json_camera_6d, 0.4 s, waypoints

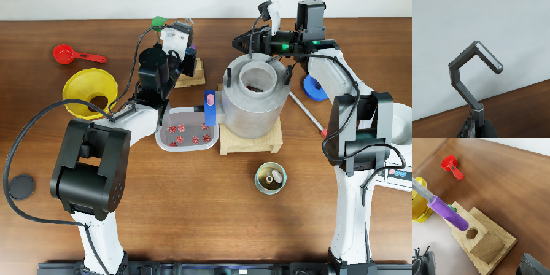R 89 -250 893, -90 -16 40, 43 -48 77, 41. L -41 -249 846, 38 -81 45, 92 36 -14, 6. Camera 898, -1 -35 -94
{"right": {"position": [0.089, -0.250, 0.893], "rotation": [-0.064, -0.865, -0.498, 0.425, -0.476, 0.770], "gripper": 0.041}, "left": {"position": [-0.041, -0.249, 0.846], "rotation": [0.046, -0.466, -0.883, 0.923, 0.358, -0.141], "gripper": 0.006}}

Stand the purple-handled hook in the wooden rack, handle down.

{"right": {"position": [0.089, -0.250, 0.893], "rotation": [-0.065, -0.865, -0.497, 0.425, -0.475, 0.771], "gripper": 0.042}, "left": {"position": [-0.042, -0.246, 0.851], "rotation": [0.047, -0.472, -0.881, 0.923, 0.358, -0.143], "gripper": 0.000}}
